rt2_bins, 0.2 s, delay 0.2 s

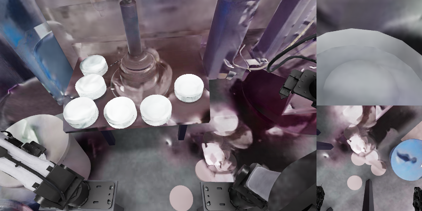R 196 -380 185, 28 -21 -94, -61 -79 0, 94. L 141 531 -153, 13 29 -95, 91 -42 -1, 87. Camera -82 -9 561, 58 2 -81, 2 -100 -2

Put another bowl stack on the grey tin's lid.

0 128 128 127 130 128 130 0 128 128 137 129 127 128 0
